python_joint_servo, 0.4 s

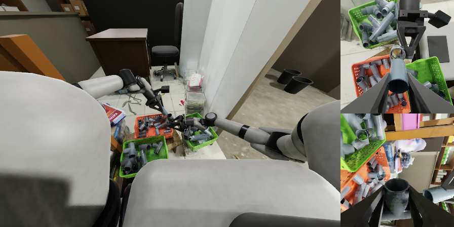R joints -25 37 -51 -91 -65 -47 11, 424 48 222, 3 97 -24, 8 23 97, 38. L joints -50 59 -49 -111 21 28 -69, 471 108 314, -13 -54 -83, -99 6 11, 29. Torso joints 200. Base. Camera 64 60 700, 69 -1 -72, 0 -100 1
right.servo_j([-0.444, 0.643, -0.882, -1.584, -1.143, -0.812, 0.192])
right.gripper.move(0.038)
left.servo_j([-0.880, 1.026, -0.864, -1.942, 0.370, 0.485, -1.209])
left.gripper.move(0.029)
torso.move(0.200)
base.move(0.000, 0.000, 0.000)

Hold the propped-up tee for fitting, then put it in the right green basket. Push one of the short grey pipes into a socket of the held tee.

right.servo_j([-0.387, 0.643, -0.828, -1.611, -1.153, -0.837, 0.156])
right.gripper.move(0.000)
left.servo_j([-0.880, 1.025, -0.851, -1.948, 0.400, 0.485, -1.209])
left.gripper.move(0.000)
base.move(0.000, 0.000, 0.001)
